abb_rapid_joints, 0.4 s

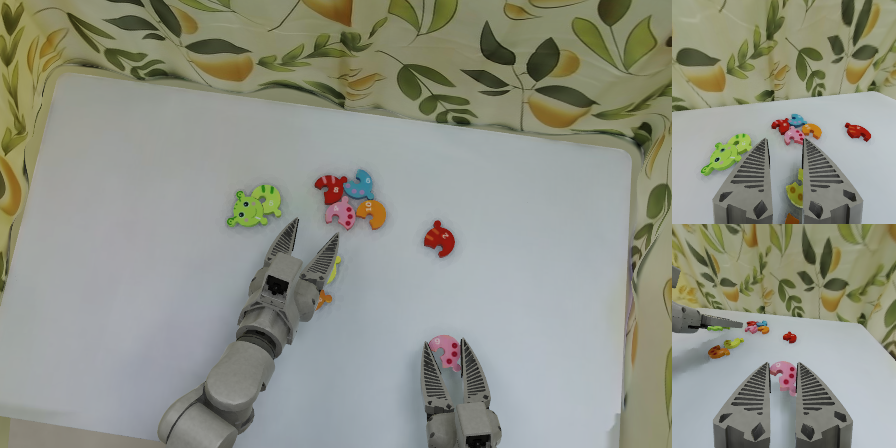R joints -130 -4 10 -156 4 -35 15, 373 -215 73, 85 18 -49, 20 -98 0, 47. L joints 83 1 26 -133 -4 62 15, 539 7 59, 82 -21 -53, -25 -97 1, 60. Camera 227 -64 1247, 27 3 -96, 11 -99 0
T_ROB_R: MoveAbsJ [-129.7,-4.1,10.0,-156.0,3.6,-35.1,14.5], vmax, fine, tool0;
T_ROB_R: g_MoveTo 47.4;
T_ROB_L: MoveAbsJ [82.7,0.6,25.6,-132.8,-3.6,62.2,14.7], vmax, fine, tool0;
T_ROB_L: g_MoveTo 59.9;

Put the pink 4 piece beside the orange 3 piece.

T_ROB_R: g_MoveTo 28.2;
T_ROB_L: MoveAbsJ [78.5,-2.0,26.9,-128.3,-3.2,63.4,15.5], vmax, fine, tool0;
T_ROB_L: g_MoveTo 61.5;
